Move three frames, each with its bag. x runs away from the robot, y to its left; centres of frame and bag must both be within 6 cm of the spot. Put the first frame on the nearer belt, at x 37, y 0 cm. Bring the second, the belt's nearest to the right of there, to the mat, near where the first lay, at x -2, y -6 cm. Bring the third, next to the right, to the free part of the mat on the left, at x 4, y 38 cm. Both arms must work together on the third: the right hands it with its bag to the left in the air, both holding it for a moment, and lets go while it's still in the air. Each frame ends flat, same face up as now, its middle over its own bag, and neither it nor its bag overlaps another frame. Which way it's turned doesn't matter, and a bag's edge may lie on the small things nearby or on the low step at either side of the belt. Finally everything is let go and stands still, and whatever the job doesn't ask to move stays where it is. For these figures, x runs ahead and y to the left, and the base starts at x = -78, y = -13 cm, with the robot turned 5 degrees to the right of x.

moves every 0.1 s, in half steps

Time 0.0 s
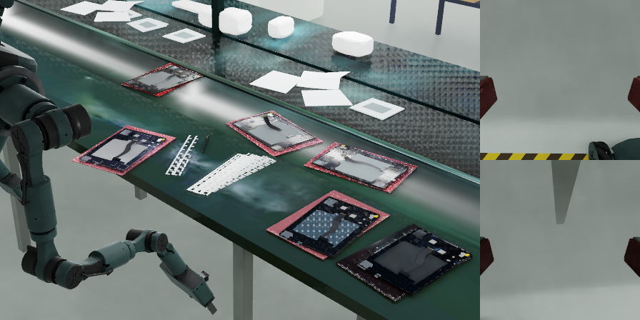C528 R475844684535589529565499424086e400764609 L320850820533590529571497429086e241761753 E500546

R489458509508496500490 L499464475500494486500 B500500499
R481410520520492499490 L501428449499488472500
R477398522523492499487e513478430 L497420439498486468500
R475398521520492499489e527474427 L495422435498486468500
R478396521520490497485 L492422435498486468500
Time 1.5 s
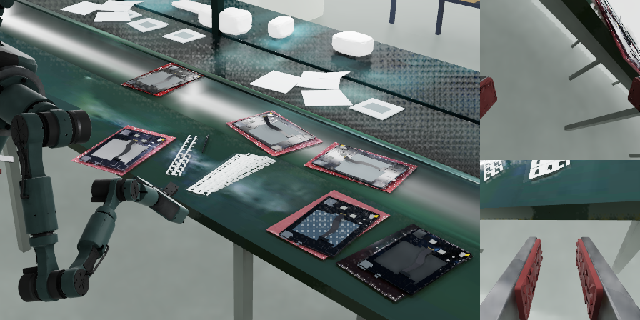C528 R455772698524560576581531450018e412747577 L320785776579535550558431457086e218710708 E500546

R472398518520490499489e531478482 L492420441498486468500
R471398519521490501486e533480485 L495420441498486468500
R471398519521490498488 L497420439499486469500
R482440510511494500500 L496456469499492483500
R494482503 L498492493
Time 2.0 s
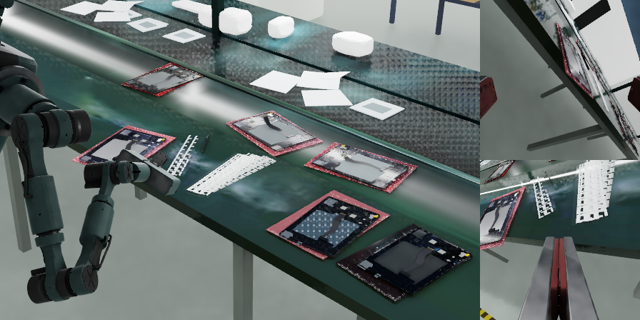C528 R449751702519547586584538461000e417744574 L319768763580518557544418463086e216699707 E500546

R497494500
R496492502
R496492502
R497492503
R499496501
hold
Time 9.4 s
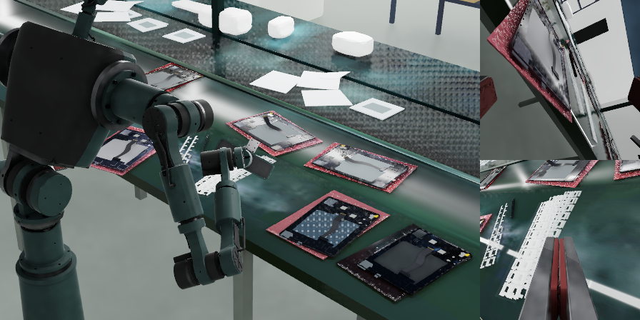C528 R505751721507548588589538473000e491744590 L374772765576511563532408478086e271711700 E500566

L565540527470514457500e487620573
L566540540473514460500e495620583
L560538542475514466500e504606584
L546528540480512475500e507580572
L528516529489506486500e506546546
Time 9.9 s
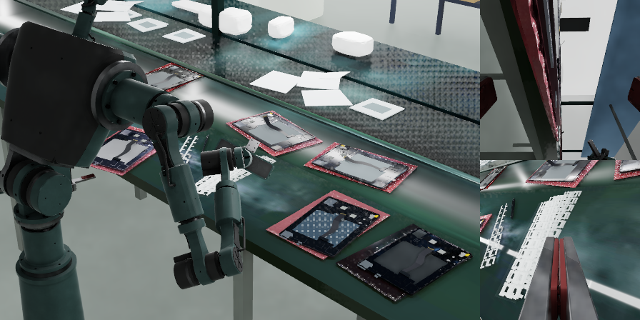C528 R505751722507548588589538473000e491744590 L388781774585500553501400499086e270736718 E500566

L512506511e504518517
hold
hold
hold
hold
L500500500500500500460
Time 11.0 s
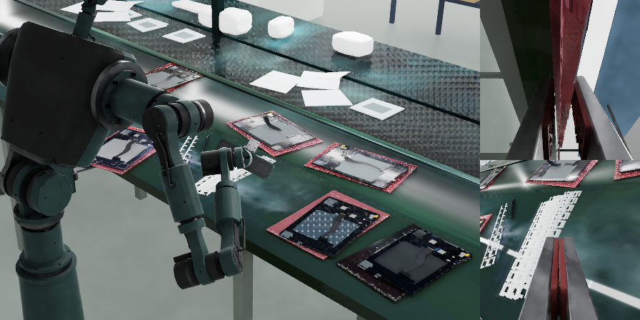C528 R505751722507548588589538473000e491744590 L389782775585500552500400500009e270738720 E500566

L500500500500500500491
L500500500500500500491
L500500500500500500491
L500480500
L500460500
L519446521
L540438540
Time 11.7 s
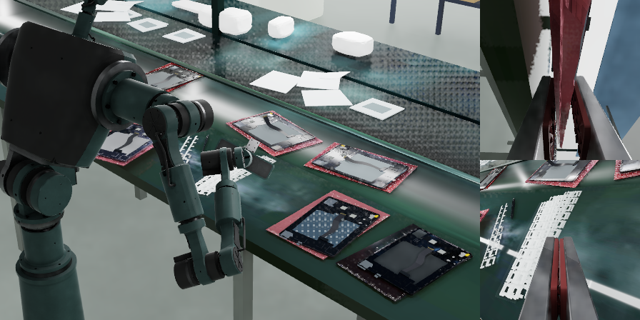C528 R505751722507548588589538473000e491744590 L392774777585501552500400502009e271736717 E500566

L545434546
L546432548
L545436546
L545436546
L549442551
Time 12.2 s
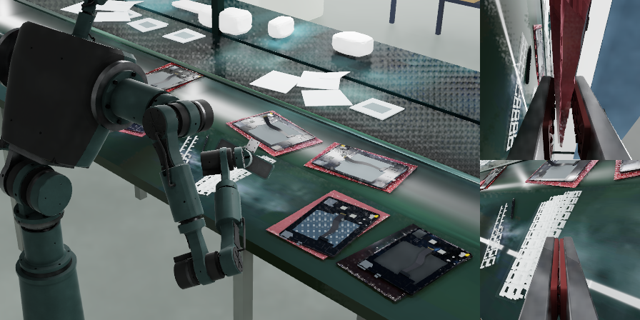C528 R505751722507548588589538473000e491744590 L405757790586501552500400502009e285740711 E500566

L554450557
L555452558
L557452557
L555452556
L555450558
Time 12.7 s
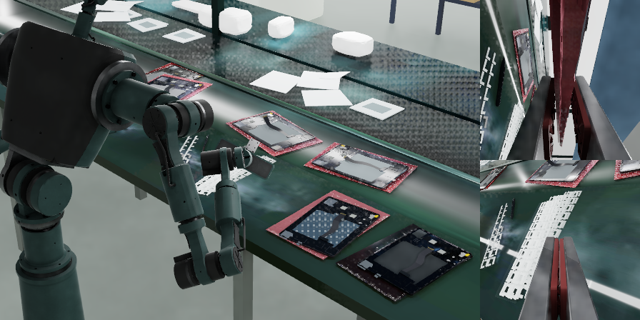C528 R505751722507548588589538473000e491744590 L420744805586501552500400502009e310748709 E500566

L530470535
L509488511
hold
hold
hold
hold
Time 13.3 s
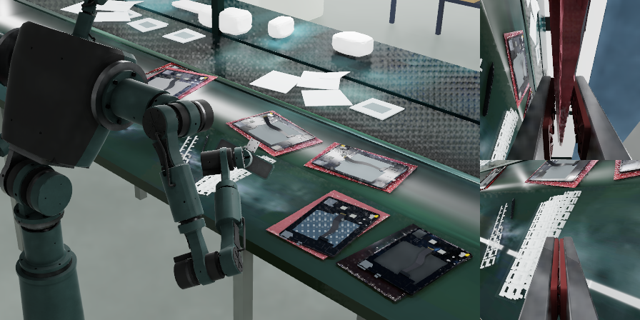C528 R505751722507548588589538473000e491744590 L423742807585501552500400502009e318750711 E500566

E500479
E500479
E500492
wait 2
B505497503
B510496505
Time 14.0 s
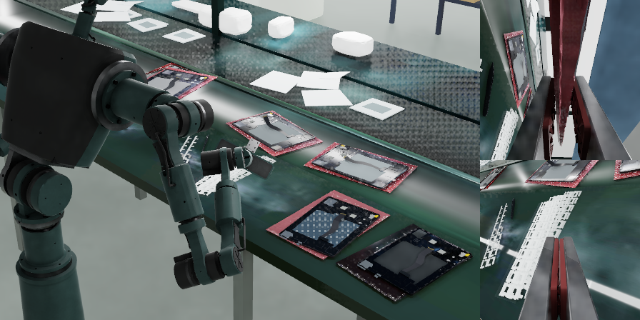C528 R505751722506548588589538473000e492744591 L423742808585501552500400502009e318750711 E500562

B514495506
B517494507
B517494507
B517494508
B517494508
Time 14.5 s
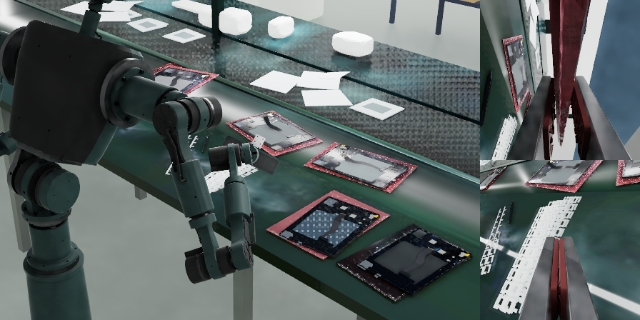C528 R509751728505548588589538475000e497744596 L425742812584501554500400502009e322750713 E500562

B517495508
B517495508
B517495508
B517494508
B517494508
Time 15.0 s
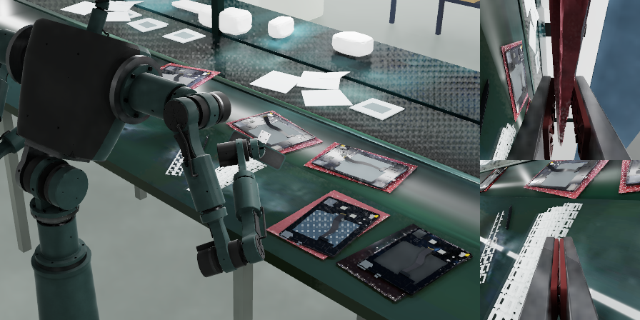C528 R512751734503548588590538476000e504744603 L426742817583501555500400502009e326750716 E500562

B518494508
B518494508
B518494508
B517494508
B517494508
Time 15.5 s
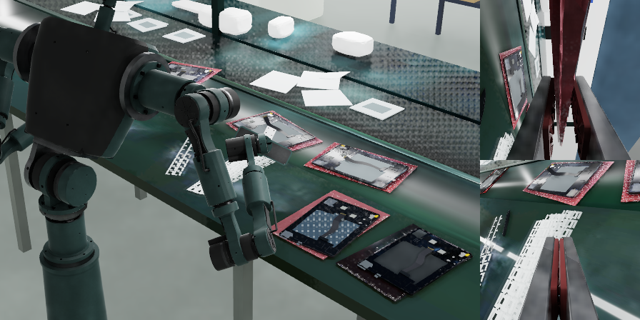C528 R516751741501548588590538478000e510744609 L428742822582501557500400502009e330750719 E500562

B517494507
B517494508
B517494508
B517494508
B517495508
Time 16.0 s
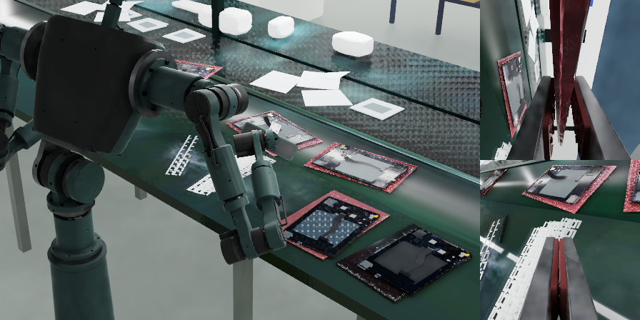C528 R519751747500548588590538480000e516744615 L430742826581501559500400502009e333750721 E500562

B517495508
B517495507
B517494508
B517494508
B517494508
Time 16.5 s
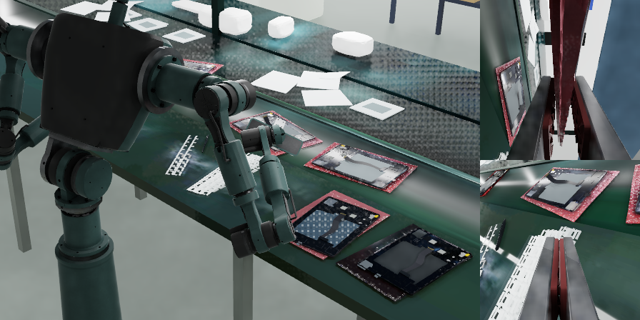C528 R522751754498548588591538482000e521744622 L432742831580501560500400502009e337750724 E500562

B517494508
B517494508
B517494508
B517494508
B517494508
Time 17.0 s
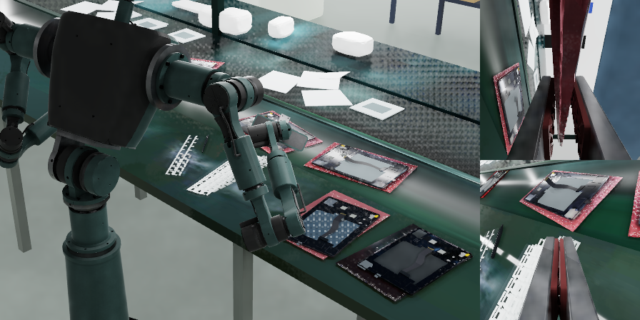C528 R525751760496548588591538484000e527744628 L433742836579501562500400502009e341750727 E500562

B517494508
B517494508
B518495508
B518495507
B513496505
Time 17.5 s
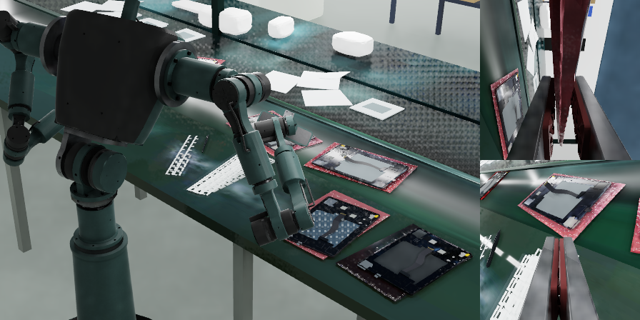C528 R528751767494548588591538485000e532744635 L435742841577501563500400502009e344750730 E500562

B508497503
hold
hold
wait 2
L506502499500504500492e493508509
L526512494497512499492e488524531
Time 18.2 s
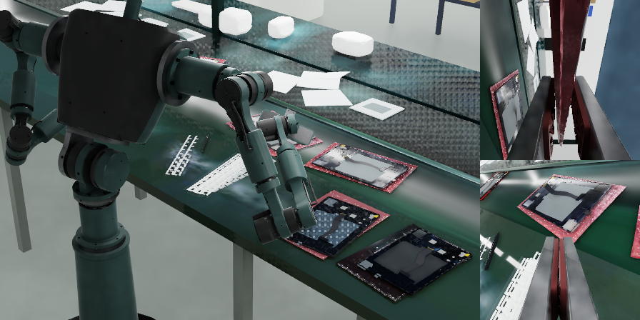C528 R529751768494548588592538486000e534744636 L436742842578501562500400502009e344752734 E500562

L549524492496520500492e484540556
L563538497494526501492e481554586
L561550513491528505492e479560613
L550560538489526509492e480556635
L535560570488520512492e483546652
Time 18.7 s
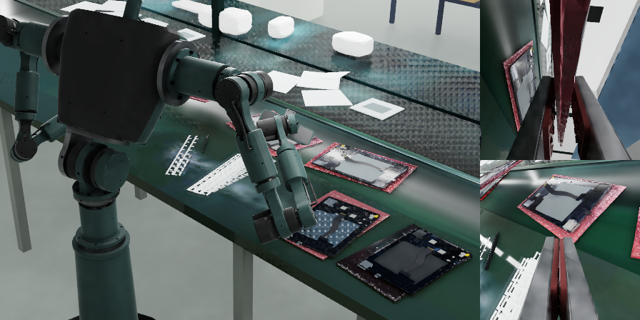C528 R529751768494548588592538486000e534744637 L451756846590510541506401512009e339764760 E500562

L515552603489514513492e485532663
L495536629490506515492e488514659
L481514637488498512492e489500646
L472496633491492508492e489490623
L473488607494492506492e493486593
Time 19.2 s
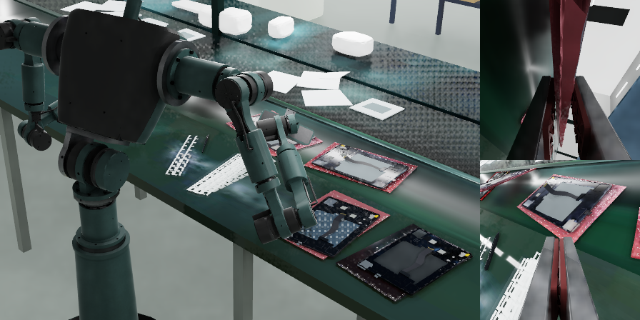C528 R529751768494548588592538486000e534744637 L448763878589524539516404523009e336767796 E500562

L481488565496496505492e496490556
L492494526e499496522
L499498505
hold
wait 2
R500500500498514524500 L500512500
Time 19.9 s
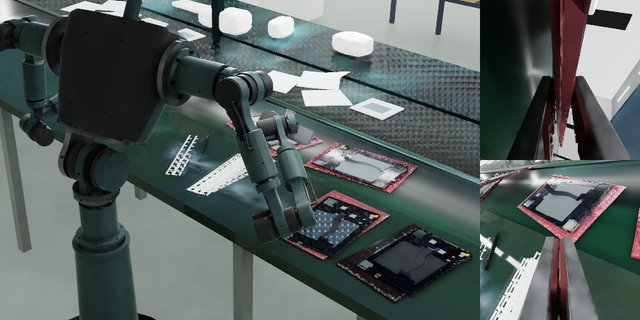C528 R529751768494548588592538486000e534744637 L446762884588526539517405524009e336766803 E500562

R500500500496526549500 L502524499502498499492
R500498500498528555500 L501528497
R500500500497520539500 L499522498
R498500501495530554500 L500512500498500508514
R500500500494546583500 L500504500498502515512
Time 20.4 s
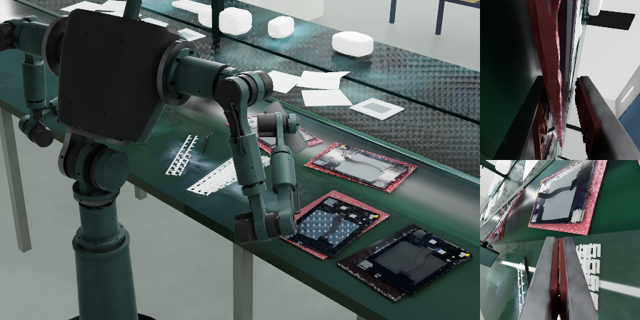C528 R529751768494549587548578460000e521753643 L446767884587529539521405524018e336766802 E500562

R498498501496550591500 L499502498498504515524
R498498501496550591500 L498502501499502517519
R498500501494548592500 L500502500499502517527
R499500503494548592500 L500500500499502517520
R499498503494548592500 L504512502497504523519
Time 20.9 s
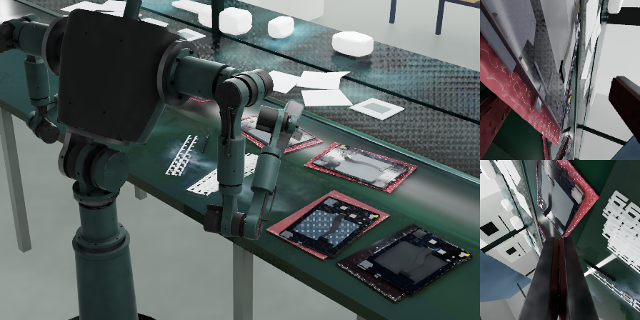C528 R529751768494548587450574455000e502762657 L446767883582544536537410524064e341765807 E500562

R498498501494550592500 L509522504496504525513
R500498500497528550500 L505512504499502514500
R500500500496526549500 L505514504499502514513
R500500500494544580500 L508524505497504523513
R499498503497526550500e465504547 L505516504499502514500
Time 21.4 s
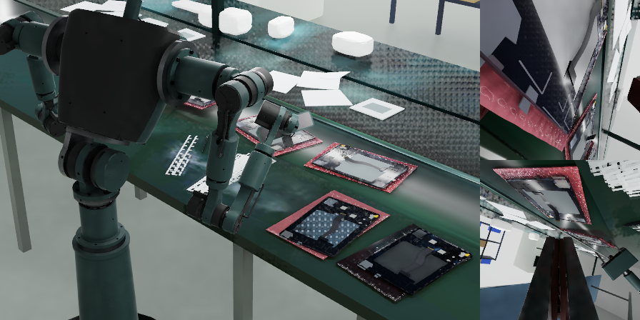C528 R528751768494548587405524480000e490765670 L448772884574558533553419524086e345762814 E500562

R501500502499510522500e481502527 L491504496
R500500500499514526500 L478502490
R500500500499516529500 L474502488
R498500501498516527500 L474504488
R498500501498514527500 L474504488
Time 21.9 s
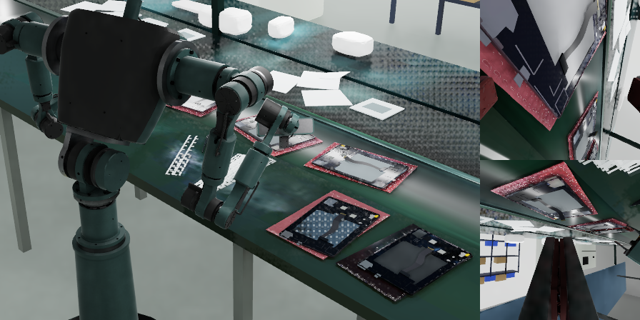C528 R528751768494548587400499493000e486765677 L443771882574558534553419523086e342763813 E500562

R500500500499514529500 L474504488
R502500499499512522500 L479504492
R477472521501506509500 L466468485498500501482
R456446543 L452432478498500501482
R450440549 L447424478500500500475
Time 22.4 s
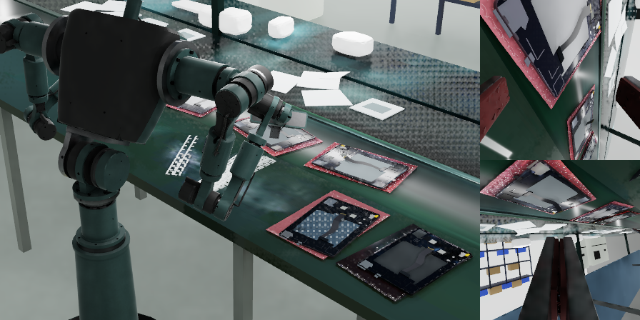C528 R522744774494548588401486501000e485765686 L433762878574559534554419524063e337763812 E500562

R452440548 L449420477502500499480
R474466527 L469458488500500500492
R494490506 L492494498
L499502498
hold
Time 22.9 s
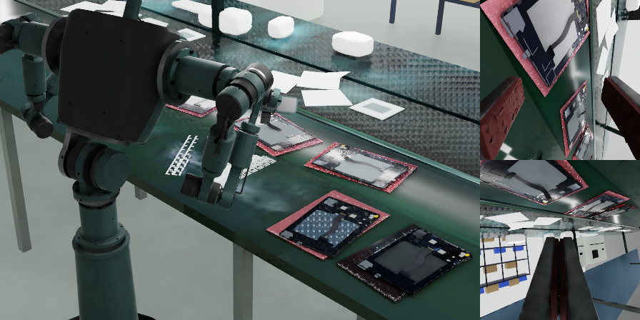C528 R517737779493547588401486500000e486764696 L428754876574558534553418523050e334762815 E500562

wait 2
R501502502e504500502
R502504503499502505500e505500504
R505506504497506511500e504500507
R511508507498510515500e501500506
R513510511497512523500e501500506
R517514513497516527500e501500506
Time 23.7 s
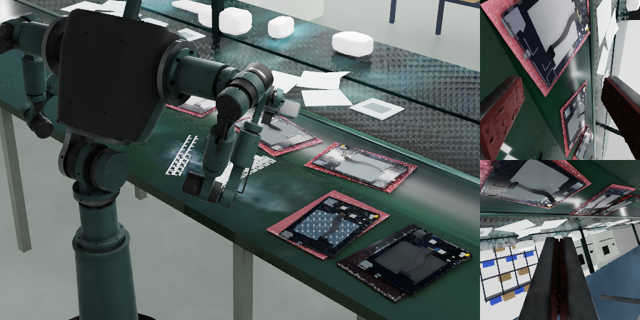C528 R520739781494548587405472509000e487764697 L428754876574558534553419523050e334762815 E500562

R521516516497518530500e498500504
R521518516496520533500e500500507
R524520516496524537500e497500506
R525522518497526541500e498500508
R526526520497526546500e500500512
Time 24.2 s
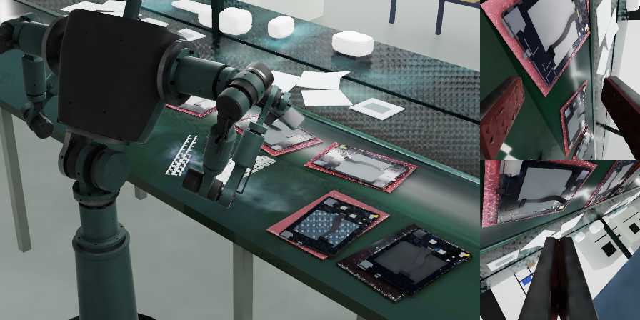C528 R526745785496550587425441530000e486764699 L428754876574558534553419523050e334762815 E500562

R527528519496528549500e500500512
R530530519496530551500e501498513
R530530519497530553500e501498513
R527532519498530555500e500498512
R527534519498532555500e497498511
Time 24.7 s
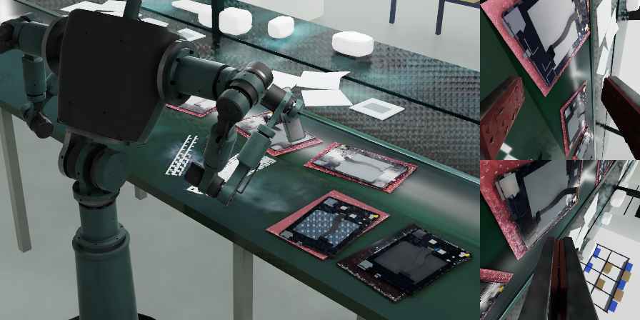C528 R534753790495550586476416548000e486763703 L428754876574558534553419523050e334762815 E500562

R527534519497532558500e498498513
R526534517498532559500e499498514
R526536517497534558500e497498511
R524538516497532558500e497498511
R521538516500530558500e495498512
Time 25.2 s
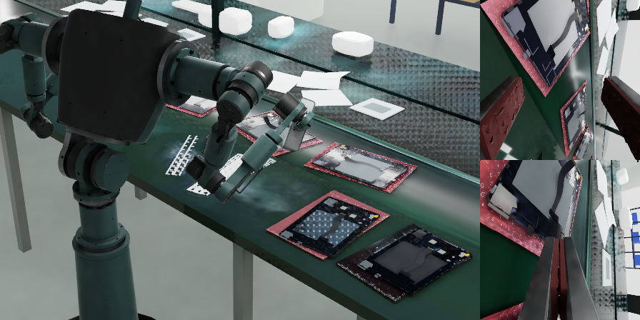C528 R540763795494550587540422548000e486763706 L428754876574558534553419523050e334762815 E500562

R520536514500532558500e495498512
R517536513499530557500e497498511
R514534512499528554500e498498513
R513534513498526552500e498496513
R512532512499524549500e498498513
